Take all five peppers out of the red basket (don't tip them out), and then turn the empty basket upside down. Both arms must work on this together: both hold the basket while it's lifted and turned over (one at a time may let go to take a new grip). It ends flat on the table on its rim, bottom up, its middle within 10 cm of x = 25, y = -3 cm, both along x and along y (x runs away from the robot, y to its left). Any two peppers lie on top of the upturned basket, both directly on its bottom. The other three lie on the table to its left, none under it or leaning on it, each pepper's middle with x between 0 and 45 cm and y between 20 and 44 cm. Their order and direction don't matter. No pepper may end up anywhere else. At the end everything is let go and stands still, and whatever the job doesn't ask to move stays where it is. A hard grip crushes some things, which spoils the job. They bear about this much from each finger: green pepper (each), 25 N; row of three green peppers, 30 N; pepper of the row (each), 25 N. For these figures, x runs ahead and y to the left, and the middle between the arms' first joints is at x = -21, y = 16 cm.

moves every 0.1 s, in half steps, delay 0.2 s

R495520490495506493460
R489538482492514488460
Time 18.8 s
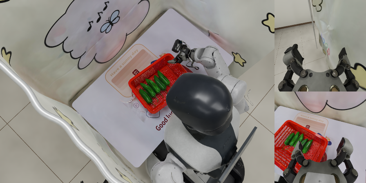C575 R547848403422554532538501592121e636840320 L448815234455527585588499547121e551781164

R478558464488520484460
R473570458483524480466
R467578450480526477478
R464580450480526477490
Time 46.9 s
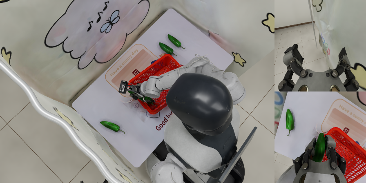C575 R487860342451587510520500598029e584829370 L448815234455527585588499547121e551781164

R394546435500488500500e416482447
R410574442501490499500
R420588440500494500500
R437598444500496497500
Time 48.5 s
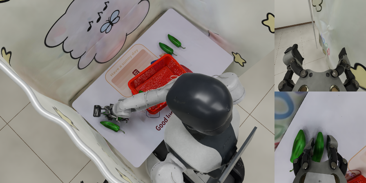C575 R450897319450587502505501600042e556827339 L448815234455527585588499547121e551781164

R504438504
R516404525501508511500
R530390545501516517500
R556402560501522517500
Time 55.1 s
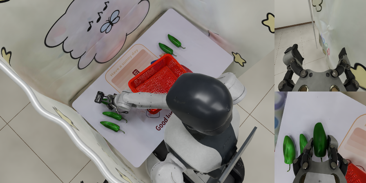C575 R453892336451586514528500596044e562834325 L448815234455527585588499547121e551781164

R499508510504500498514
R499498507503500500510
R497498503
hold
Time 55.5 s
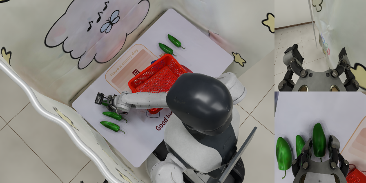C575 R453897335452587514528500596057e561833328 L448815234455527585588499547121e551781164

hold
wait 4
R503470503 L499518526499496499460
R504442504500496500500 L500536551496492496460
R517418520506482505500 L508558587493490493460
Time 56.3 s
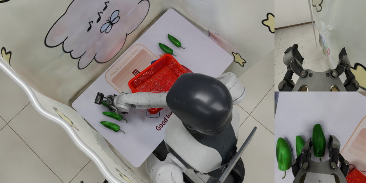C575 R453896336452587514528500596057e562833329 L447816235454527585588499548115e551781164

R535416536509468505500 L506570607491486492465
R550424555512460505500e559524582 L512574623492486491476
R555430562514456505500e561516588 L513574624493486493489
R562436571519456506500 L518574628493490493500
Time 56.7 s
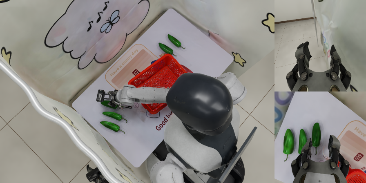C575 R457881339449585508511498599057e567836335 L446828250445535576581500558061e546786163

R564436573516458506500 L519572632491494492500e360556513
R580454579514464502500 L526566633487502494500e342554528
R591468584514470499500 L535562635483510498500
R604492587512478495500 L540552629482522503500
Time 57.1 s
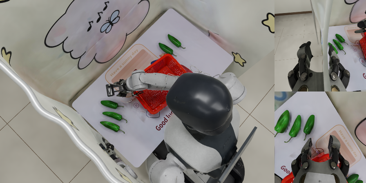C575 R469868350445583498479488597057e580838351 L447844274440543567575501567055e525796165

R610506590511486494500e601480576 L546540626479532505500
R613516590509490492500e608470574 L546526613478538510500
R616518592512490489500 L552516607478544510500
R617518588511490491500 L553512600478546510500
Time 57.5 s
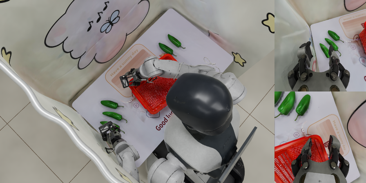C575 R489866366447585495463482591057e597836364 L456855298450553568584512553055e501808177

R615514584509488492500 L551508596478546510500
R618514584511486491500e607434545 L551508596478546510500
R617512585511486491500e604422542 L550506598478548510500e468546602
R609510579509488490500 L550508598478548510500e470540612
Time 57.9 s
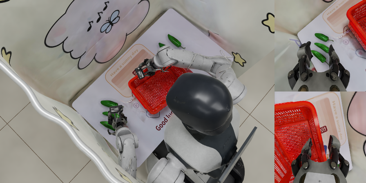C575 R510869382451587495454479586057e617828374 L468859317470563572595524519055e492818193

R598508568509490490500 L547508598481546510500
R578506553507490493500 L547510598478546510500
R566506546505492494500 L548510596478546510500
R556508539505494494500e538438515 L548508599478548510500
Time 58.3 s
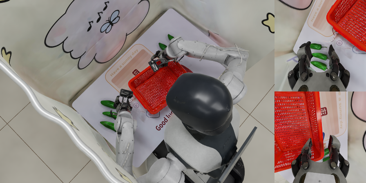C575 R529869395456590496445477580057e633814380 L478862335490574567593530480055e485825215

R552508535505494494500e532436518 L548512596475548510500
R535506523504496496500 L542510588478542510500e501480632
R518504510 L539510577482536508500e508474617
R506502500 L532516560485528505500
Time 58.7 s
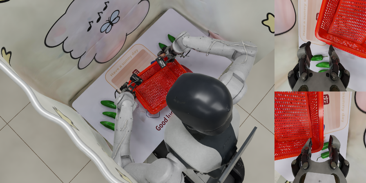C575 R538870402458591496440476577057e640804382 L488865354506584553578529445055e481823241

Re499482510 L526518549488524505500
Re499478510 L522520541490520505500
L521520537490516505500
L511510521495508503500e496472534
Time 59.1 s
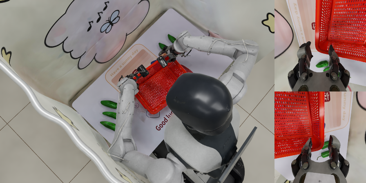C575 R540871403459591496440476576057e641802383 L495869365512590542564525428055e483818259

L503502508e489480512
L494500500
hold
hold
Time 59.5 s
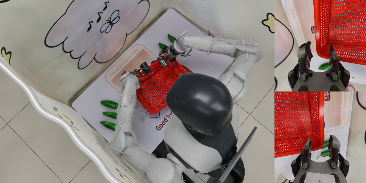C575 R540871403459591496440476576057e641801383 L497871369513591539560524424055e483814266

hold
hold
hold
R494512500 L502510504
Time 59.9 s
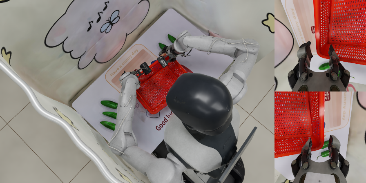C575 R540871403459591496440476576057e641801383 L497871369513591539560524424055e483814266

R490522499 L505520510
R486534498 L508532512
R483538498 L511538515
R484534497e479518503 L508534512
R487526497e483506507 L508526509
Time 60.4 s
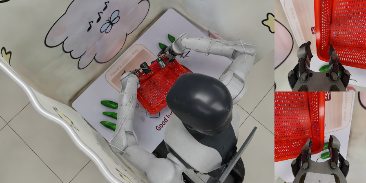C575 R538875403459591497440475576057e639804383 L497875371513591539560525424055e485814267

R495514503500502497460 L506514505500502500460
R499506504501502499460 L504506501500502500460
R499502501500500500460 L504502501500500500460
R501502501500500500472 L504502501500500500472
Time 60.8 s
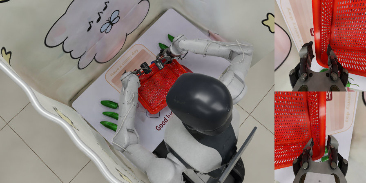C575 R536879402459591496440476577037e636806383 L497879372513591539560524424036e486815269

R501502501500500500472 L504500501500500500472
R501502501500500500472 L503500500500500500472
L503500500
L503502500
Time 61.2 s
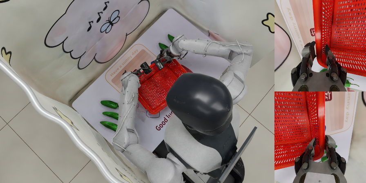C575 R536879402459591496440476577029e636807383 L497879373513591539560525424029e486815269

hold
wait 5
R500466500 L503466500
R500430500 L503432500
R493400505506498502490 L497400503
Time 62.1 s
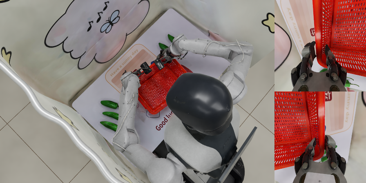C575 R536879402459591496440477577028e636806383 L498879372513591539560524424028e486814269

R490388505507496504475 L492390503506500502475
R482384505516496512478 L485386502516498512477
R475380507527496521480 L479386503525498520479
R470402500536494529481 L473404497534498528480e460490451
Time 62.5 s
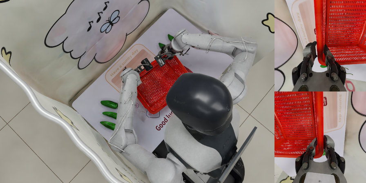C575 R536861402458591498440474576021e639798385 L498861372511591541560527424021e483812268

R467422498543492533481 L470424495542496534480e467504441
R467448492545490534481 L470448489543496539490
R466460494545490534490 L471460488543496539490
R465472491543492536490 L468472485543496539490
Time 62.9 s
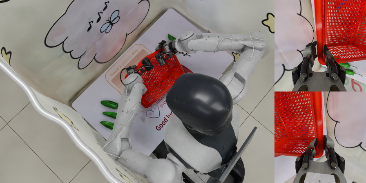C575 R528842405438576520449442563020e644785386 L491842373491577563553558438020e477811259

R463478491543492536490 L466476484542494540490e510540431
R462486488539492535490 L468482485539494540490e519544439
R464490489535492536490 L468486485538494536490
R467496489532494536490 L471492488535494536490
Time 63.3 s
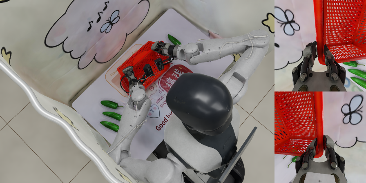C575 R519833405419545537467412534020e646782385 L484834371469546583534587464020e476817246

R470502492530496535490 L472496489533494538490e529536461
R476516494527496532490 L478508491530496535490e542544468
R480526496526496531490 L484522491529496528490
R486532498521500527490 L488530495526498525490
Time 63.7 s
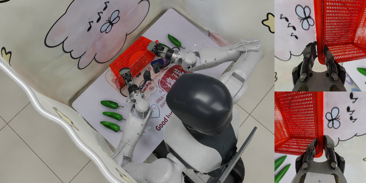C575 R512830404409511541491401507020e644798382 L479830369458512590508599491020e480823238

R489538501520500523490 L490534496523498526490e544534496
R493534502517500520490 L494530498518498522490e551538497
R495530503514502518490 L494530498514498515490
R496518504508502512490 L496518499509498511490
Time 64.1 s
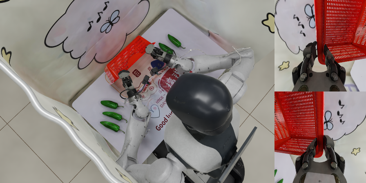C575 R510834403409488539509401491020e641812377 L477834369457488589490599508020e486828236

R496512504505502507490 L497510500506498508490
R497502503 Le516510500
Le513508498
R499496501
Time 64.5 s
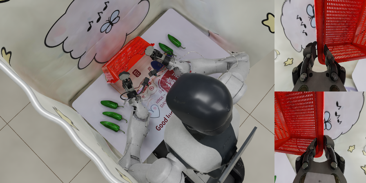C575 R509839403410478538517403483020e637819373 L476839368457478588482597516020e491832237

R499496501
R499496501
R499496501
hold
R515514489497500500490 L509514487500502497490
R528530477496498499490 L521532473498502496490
R547550456491498489490 L540550455491500489490
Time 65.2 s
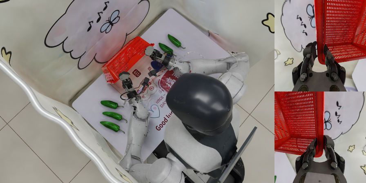C575 R510839403410477538518403483020e638819373 L477839368457477588482597516020e493833236

R559562445486500482490 L555562444485500484490
R566580438482500478490 L561576437480500480490e543520437
R566588438480498477490 L561586437479500481490e550520438
R562594440482498478490 L557592441481500483490
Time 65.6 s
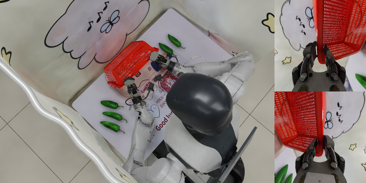C575 R518846396410483539513401489020e643816372 L485846360457484589489599512020e496835230

R558594444483498480490 L553592446481500483490
R550594453483500480489 L545594452482500481489
R543594461485500481491e517512472 L542594459483500483490e544510472
R535592470485500481487e511516472 L534590468482500484486e545510479
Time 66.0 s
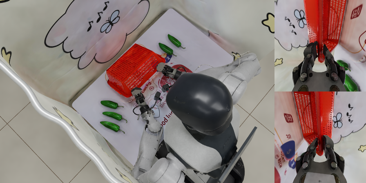C575 R529863385408500539500400501015e648814369 L496862350456501590501600499015e504837220

R531592474482500481487 L528592471481500483488
R523582480483500483487 L519580479483500483490
R517572483485500484492 L515572484485500484492
R512558489482500481494 L509558490483498483494e525506496
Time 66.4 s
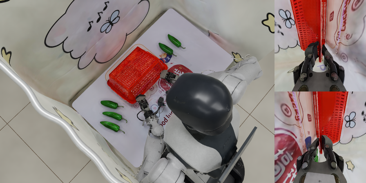C575 R535880379409516539488402512008e649816366 L502880344457517589513598488008e511839217

R509554492479500476495 L508554491479498479494e525504493
R507538493480500480494 L507538493482498478493
R505526494485500484492 L504526496485500484491
R504520496489498488491 L504520496488500487490
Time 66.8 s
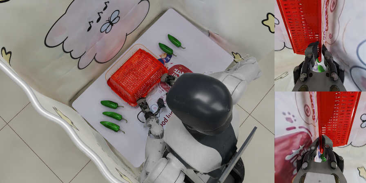C575 R537891377413533536475406525009e649816366 L503891342460533585526594476010e514840216

R504516496491498489491 L504516496491500489490
R503502497494500492525 L503504497493500493524
R503492497496500496525 L503492497496500496524
R500490497497498500520 L500490500499500499520e509500492
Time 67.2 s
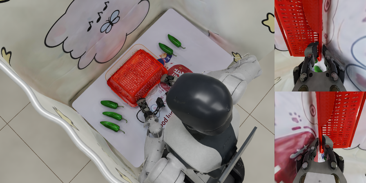C575 R538894377416542533467411531013e649815367 L504894342463543582533589469013e514840216

R503496497500498500505 Le511500494
L503502497
R501500496 L503502497
R501500496
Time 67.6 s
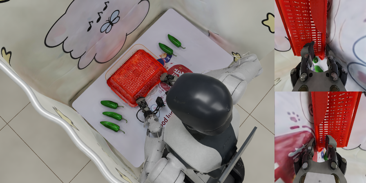C575 R538893377416544532467411532035e649813369 L504893342463544582534588468034e515840216

R501500496
hold
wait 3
R510504495496500496500 L506504490499500499500
R522508490493500493500 L510506480496500496500
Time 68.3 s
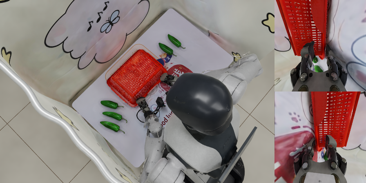C575 R538893377416544532466412532035e649813369 L504893341463545582534588467034e515840215

R538504491488500487500 L511506464489500488500
R546502493486500482500 L510502453485500484500
R530480502484510491524 L485474444486500485500
R513466506480520498524 L465450440489500488500
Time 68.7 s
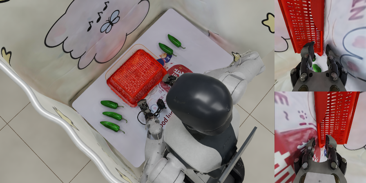C575 R543894375419551529461416538035e650809371 L506894336467551579539584463034e515838211

R501444508473532503516 L451424422488498487500
R501434511468540503500 L456416405485498484500
R500428527465540504500 L470414398486498485500e483436410
R504432544465540504500 L484420398485498487500e489430413
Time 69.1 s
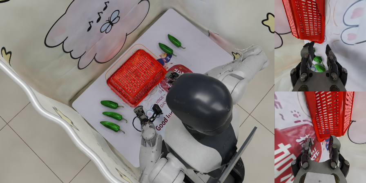C575 R546887377426558534469426559059e651800375 L501884322473562574548575454034e510831198

R506444575470538503500 L496442417488498489500
R507458589473536503500 L495456439493500493500
R506478604475536502500 L497482468496500496500
R502492609475536502500 L495494488
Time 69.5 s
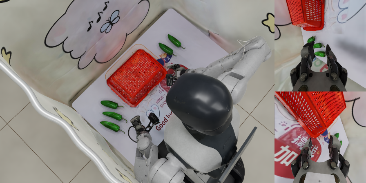C575 R548876386436567538492445583059e649788382 L498870304479571568555566448034e506820184

R499508606473540503500
R494516597469542505500
R494526588466546505500
R491526588468546506500
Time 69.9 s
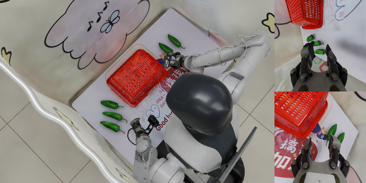C575 R549877405446575538516465592059e647783384 L498868302480572567555565447034e505816181

R489524576469542507500
R490518569472538507500e485584478
R489514554476530506500e481570483
R490514547482526505500
